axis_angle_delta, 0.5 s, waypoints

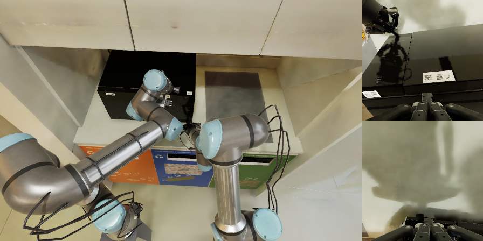R 551 12 40, 74 27 -61, -34 94 0, 0. L 564 116 326, 58 -8 -81, 14 99 0, 0. Camera -112 35 1095, 54 1 -84, 5 -100 2

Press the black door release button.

right position: 0.5 0.0 -0.1; rotation: -0.99 0.13 0.07 0.1
left position: 0.0 0.0 0.0; rotation: 0.06 0.53 -0.85 0.1; gripper: 0.0
